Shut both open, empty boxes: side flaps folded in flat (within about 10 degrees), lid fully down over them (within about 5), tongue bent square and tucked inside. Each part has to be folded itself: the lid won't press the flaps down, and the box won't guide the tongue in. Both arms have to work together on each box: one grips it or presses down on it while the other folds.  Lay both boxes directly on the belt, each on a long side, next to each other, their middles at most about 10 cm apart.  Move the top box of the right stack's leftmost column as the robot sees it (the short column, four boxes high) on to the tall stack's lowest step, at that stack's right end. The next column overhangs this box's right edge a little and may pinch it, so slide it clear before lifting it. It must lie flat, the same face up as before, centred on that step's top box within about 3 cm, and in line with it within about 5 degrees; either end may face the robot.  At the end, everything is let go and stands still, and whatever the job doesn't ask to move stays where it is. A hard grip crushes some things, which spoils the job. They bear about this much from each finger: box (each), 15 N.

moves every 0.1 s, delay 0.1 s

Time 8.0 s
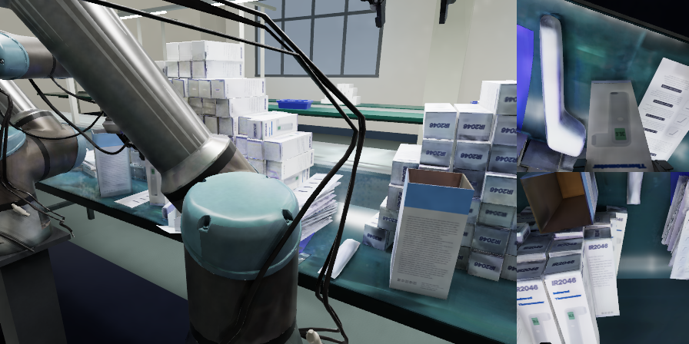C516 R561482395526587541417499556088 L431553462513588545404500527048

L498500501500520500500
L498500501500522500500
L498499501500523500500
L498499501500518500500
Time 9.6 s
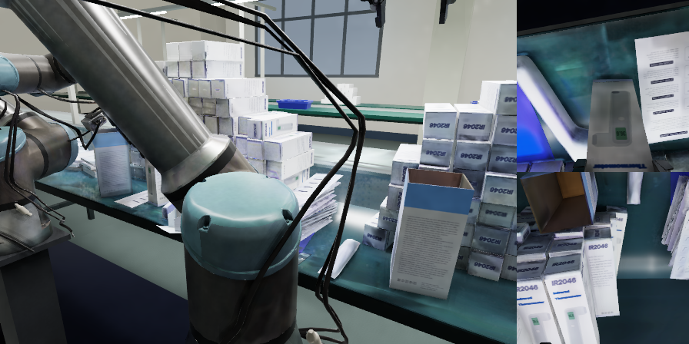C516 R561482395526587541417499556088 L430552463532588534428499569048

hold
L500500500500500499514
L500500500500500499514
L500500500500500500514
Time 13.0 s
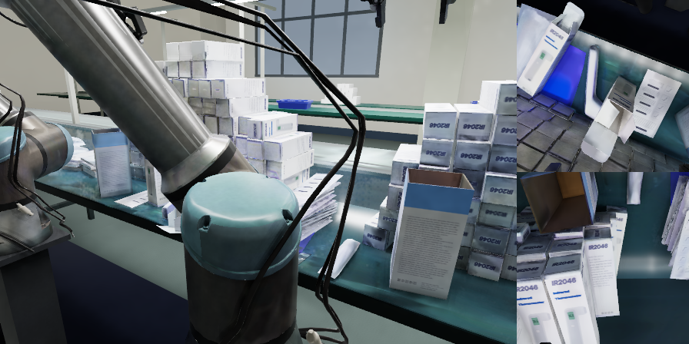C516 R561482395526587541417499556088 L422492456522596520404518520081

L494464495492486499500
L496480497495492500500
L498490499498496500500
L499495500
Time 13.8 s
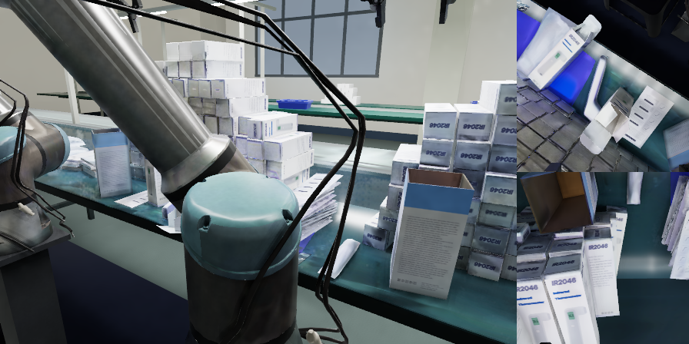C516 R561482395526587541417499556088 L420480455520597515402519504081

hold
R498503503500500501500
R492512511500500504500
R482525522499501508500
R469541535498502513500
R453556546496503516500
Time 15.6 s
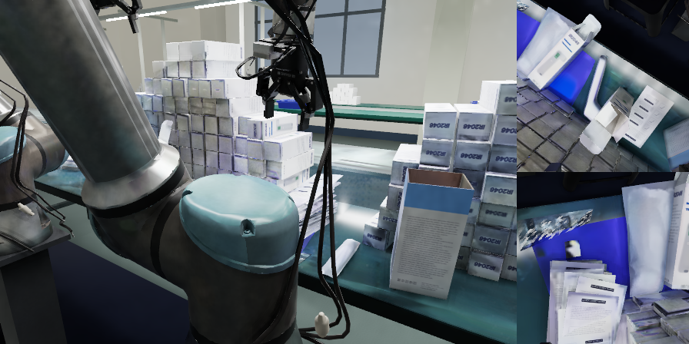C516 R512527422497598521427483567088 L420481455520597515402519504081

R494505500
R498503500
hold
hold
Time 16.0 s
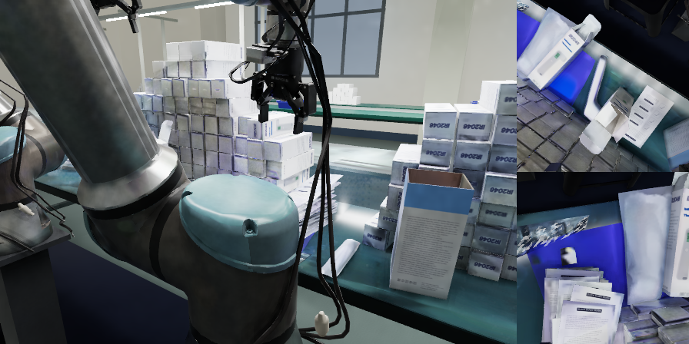C516 R510529423497598520428484567088 L420480455520597515402519504081

hold
R496504503
R485514512497501501500
R468530524494502502500
R447548535490503502500
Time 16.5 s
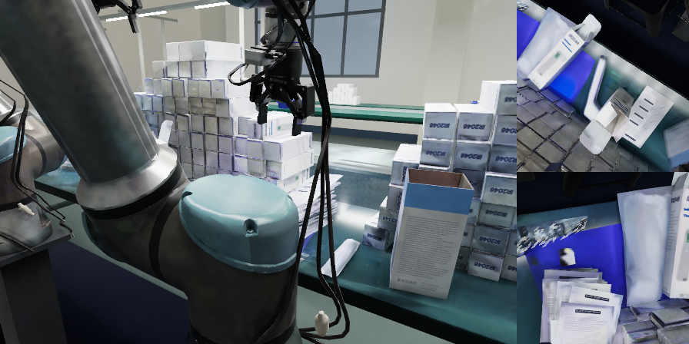C516 R509530423497598519428484567088 L420480455520597515402519504081

R427565542487504501500
R410578542486505499500
R426564531489504498500
R422566524490504497500
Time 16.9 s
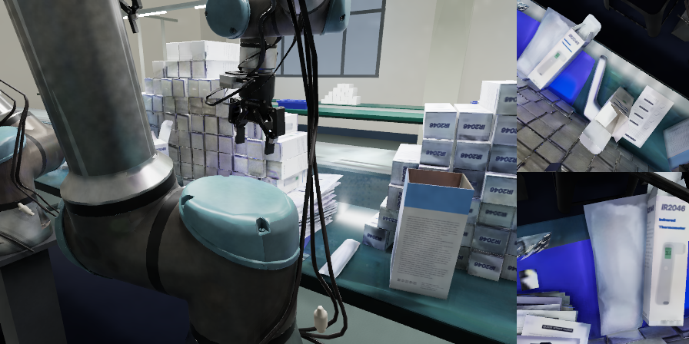C516 R494544433496599509430490571088 L420480455520597515402519504081

R426561516492503496500
R437551511493503496500
R455537507496502497500
R472522504497501498500
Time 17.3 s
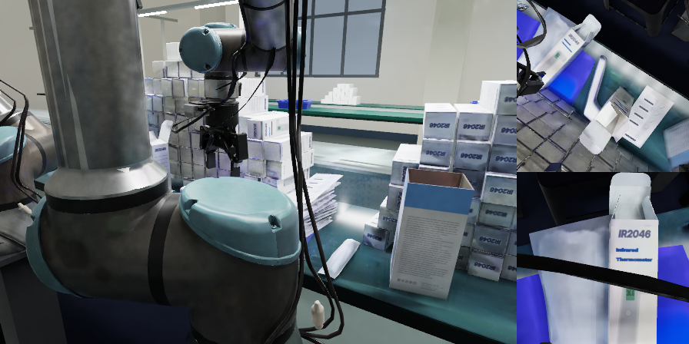C516 R476559437499600502432498573088 L420480455520597515402519504081

R485511502
R493505502
R497501501
hold
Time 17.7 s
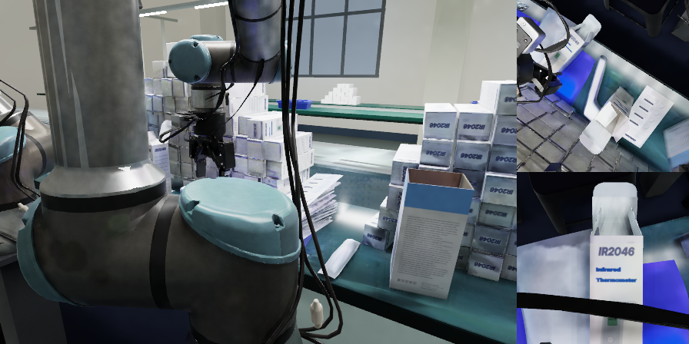C516 R471563438500600500432500574088 L420480455520597515402519504081

hold
hold
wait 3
R500506500500500500474
R499511500500500500474
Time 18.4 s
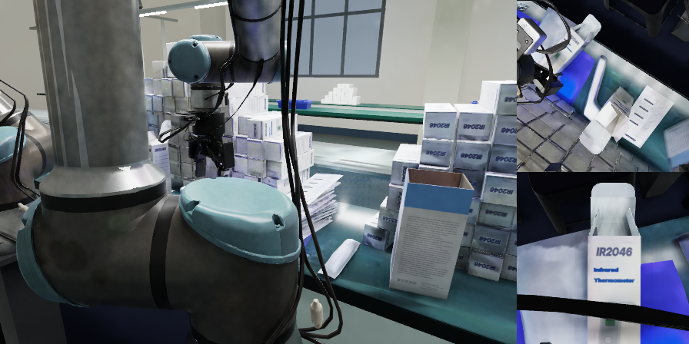C516 R471563438500600500432500574088 L420480455520597515402519504081

R499515500501500500474
R498519499
R498519499500500500481
R498518499
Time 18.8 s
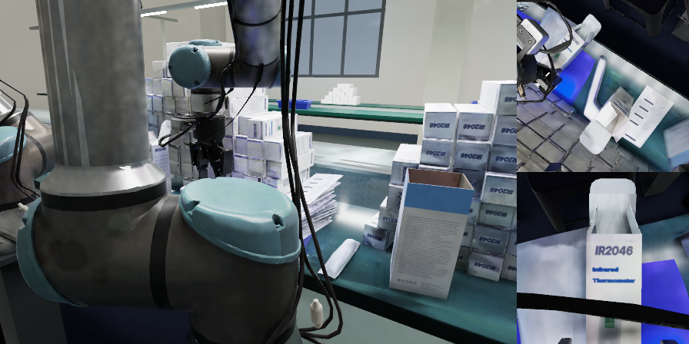C516 R471566438500600500432500574063 L420480455520597515402519504081

R498515499
R498514499
R498513499
R499512499
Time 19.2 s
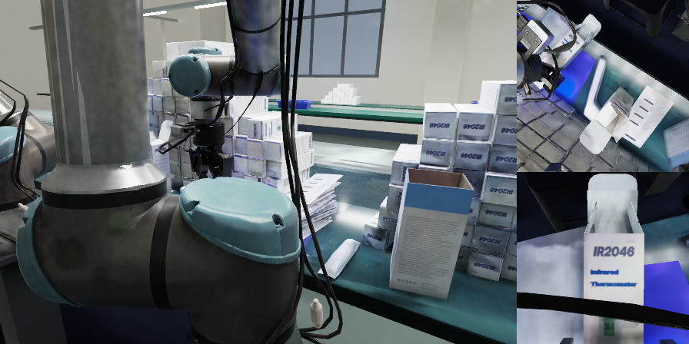C516 R470569438500600500432500574061 L420480455520597515402519504081

R499512499
R499511499
R499510499
R499509499
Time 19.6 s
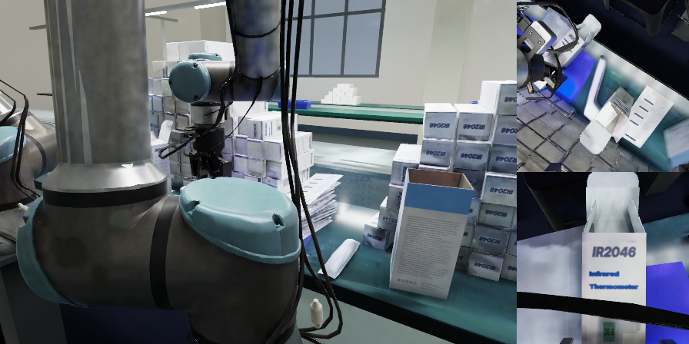C516 R470572438500600500432500574061 L420480455520597515402519504081

R499508499
R499508499
R499507499
R499507499
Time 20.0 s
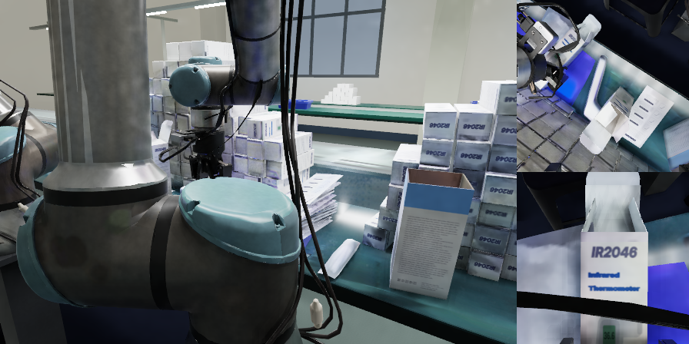C516 R470574438500600500432500574061 L420480455520597515402519504081

R499506499
R499506499
R499506499
R499506499
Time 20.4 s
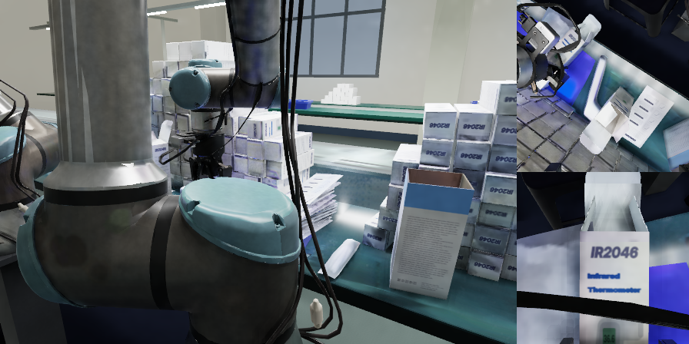C516 R470575438500600500432500574061 L420480455520597515402519504081

R499505499
R499505499
R499505499
R499505499
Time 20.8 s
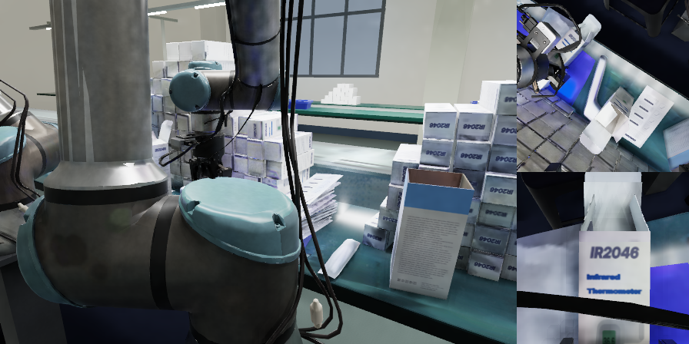C516 R470576438500600500432500574061 L420480455520597515402519504081

R499506499
R500505499
R500504499
R500503499
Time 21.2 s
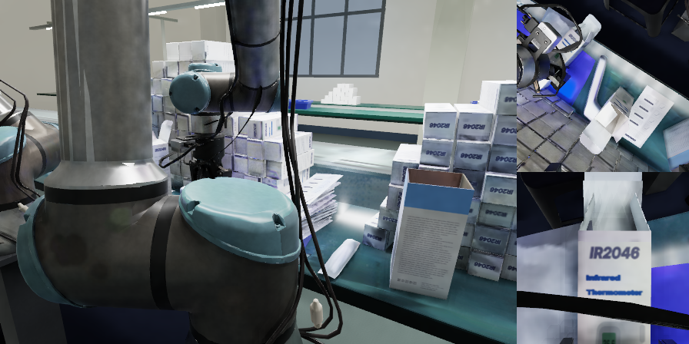C516 R470577438500600500432500574061 L420480455520597515402519504081

hold
hold
hold
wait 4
R500499501500500500488
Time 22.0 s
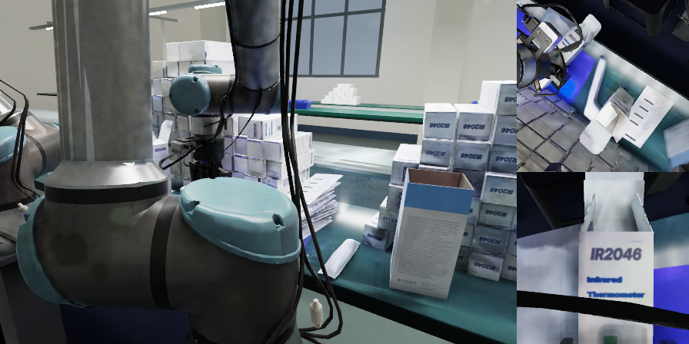C516 R470578438500600500432500574061 L420480455520597515402519504081

R500499501500500500488
R500499501500500500488
hold
R500499501500500500494
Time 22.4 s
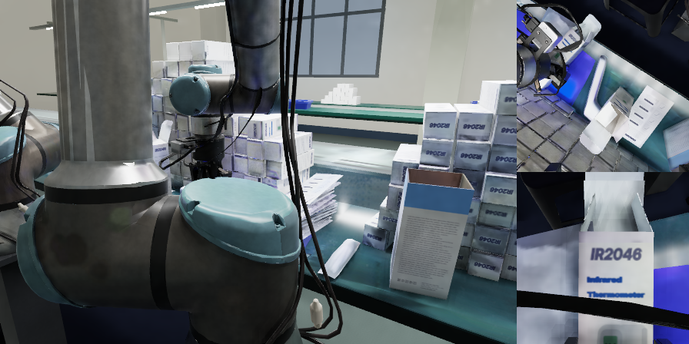C516 R470578438500600500432500574052 L420480455520597515402519504081

R500500500
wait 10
R500500500500500500506
R500500500500500500506
R500500500500500500506
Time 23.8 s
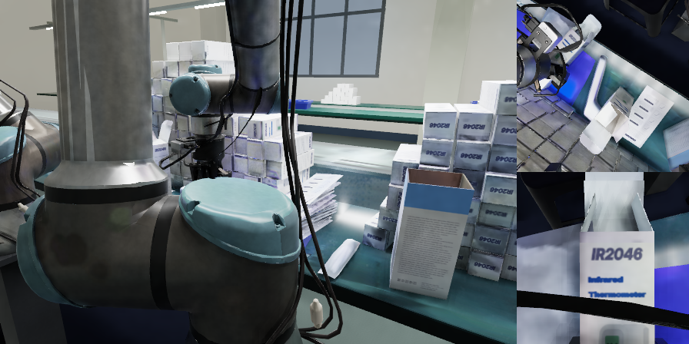C516 R470578438500600500432500574049 L420480455520597515402519504081

R500500500500500500506
hold
hold
hold
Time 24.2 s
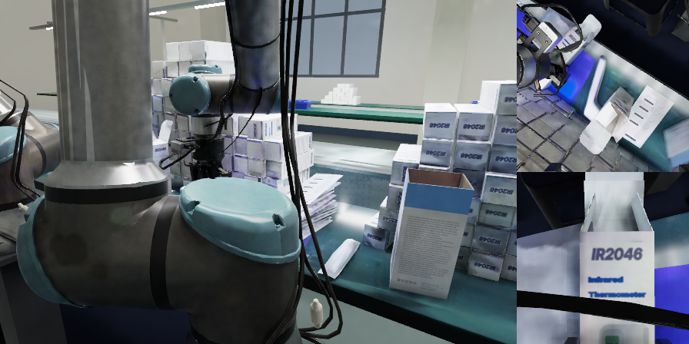C516 R470578438500600500432500574055 L420480455520597515402519504081

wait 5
R500500500500500500494
R500500500500500500494
R500500500500500500494
hold
hold
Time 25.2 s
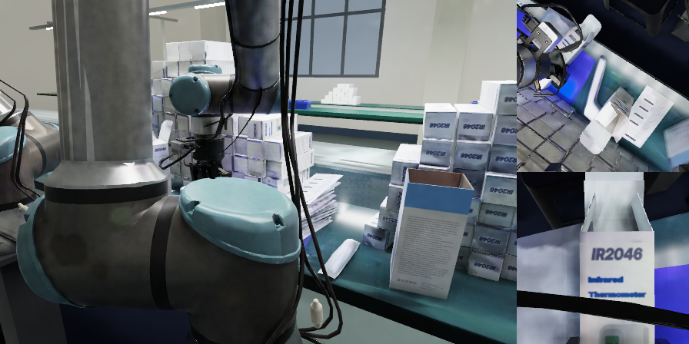C516 R470578438500600500432500574051 L420481455520597515402519504081

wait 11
R498481498
R497461496
R496443495500503502500
R495430495500505503500
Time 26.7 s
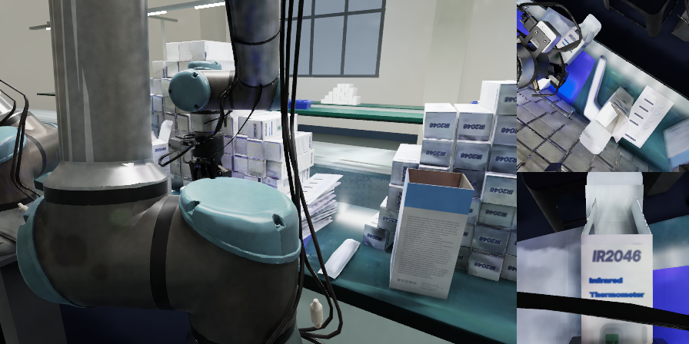C516 R470574437500600500432500574049 L420481455520597515402519504081

R496424496500510506500
R497421497500513509500
R499438498500511508500
R499457499500508506500
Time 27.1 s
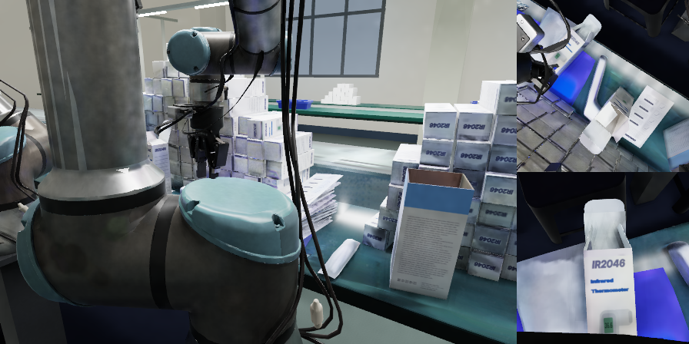C516 R469557437496600500437498578049 L420481455520597515402519504081

R500475500500505503500
R500487500500503502500
R500493500
R500496500
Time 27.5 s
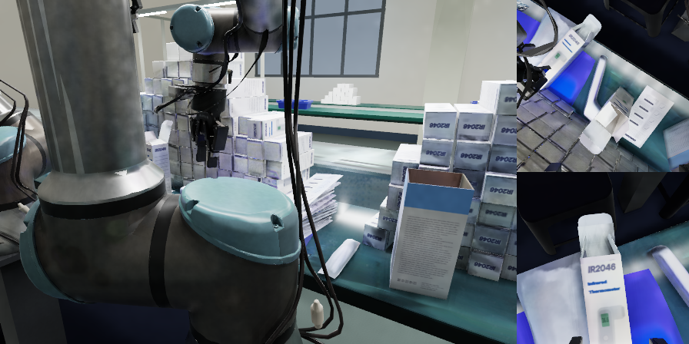C516 R469550436492600500442495581049 L420481455520597515402519504081

R500497500
hold
hold
hold
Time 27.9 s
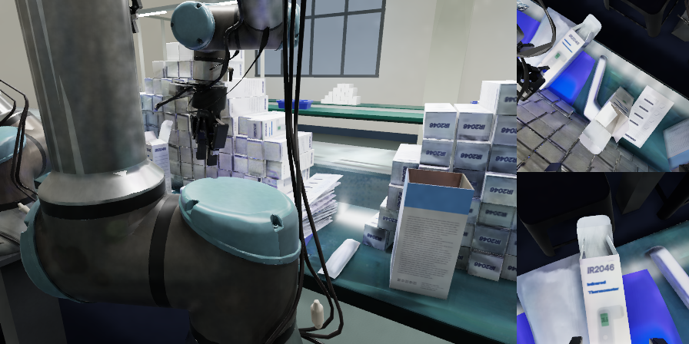C516 R469548436491600500443495582049 L420481455520597515402519504081

R502498498500502501500
R507488491499509505500
R514473481497520512500
R519457469495532520500
R521440460494544528500
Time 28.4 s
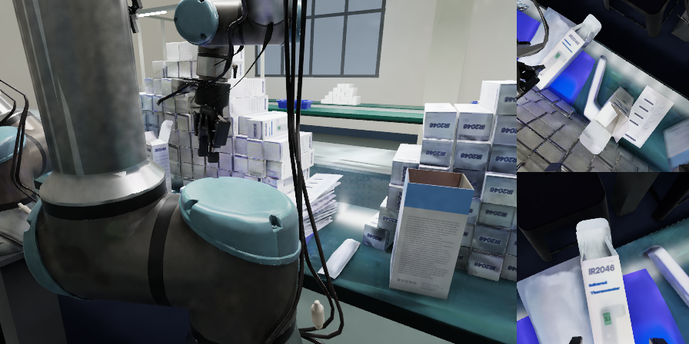C516 R470545435487599500449493586049 L420481455520597515402519504081

R518426454494554534500
R512416453495560538500
R506411458496563540500
R500412465498563540500
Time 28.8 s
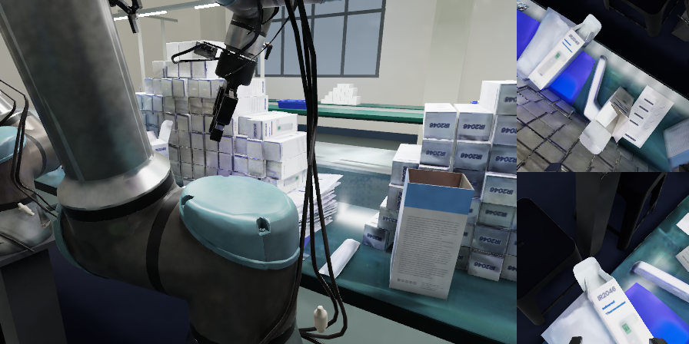C516 R475529424463593506490489599049 L420481455520597515402519504081

R497419475500558538500
R496432484501550533500
R496449491501538525500
R497467496501525517500
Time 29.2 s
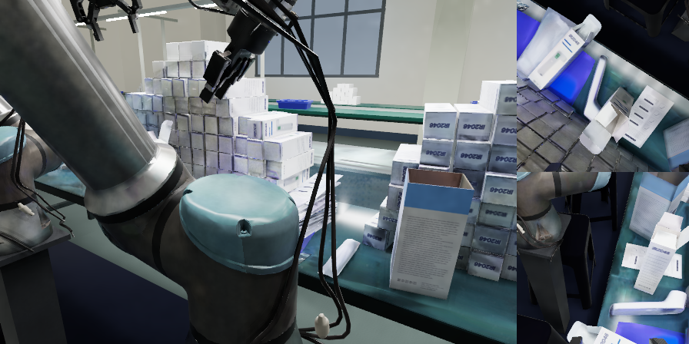C516 R475509417444578529541495591049 L420481455520597515402519504081

R498482498501515510500
R499491499500507505500
R499497500500503503500
hold
